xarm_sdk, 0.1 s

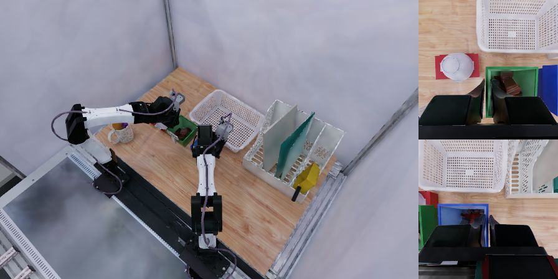R 357 -85 192, 76 4 -65, 3 -100 -3, 8. L 349 166 192, 76 -2 -65, -1 -100 1, 8. Camera -169 -454 1235, 43 35 -84, 63 -78 0
right.set_servo_cartesian([356.7, -85.4, 192.2, -177.0, -49.6, -0.7])
right.set_gripper_position(83)
left.set_servo_cartesian([348.8, 166.2, 192.4, 178.8, -49.3, 0.4])
left.set_gripper_position(85)

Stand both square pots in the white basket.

right.set_servo_cartesian([390.6, -93.8, 212.4, -180.0, -47.9, -0.4])
right.set_gripper_position(0)
left.set_servo_cartesian([378.8, 170.1, 210.5, 180.6, -46.8, -2.0])
left.set_gripper_position(0)
